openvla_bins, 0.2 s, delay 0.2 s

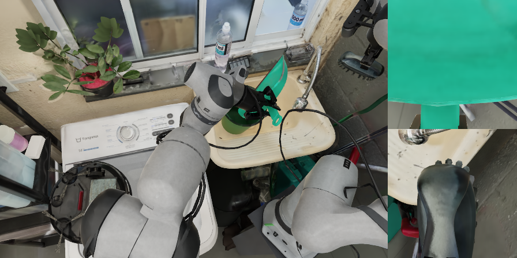R 525 -199 749, 26 39 89, 60 -78 17, 11. L 283 -63 872, 85 29 45, 50 -70 -50, 29. Camera 987, 0 -46 -89

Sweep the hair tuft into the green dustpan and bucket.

128 128 128 128 128 128 1 128 123 128 125 128 120 1
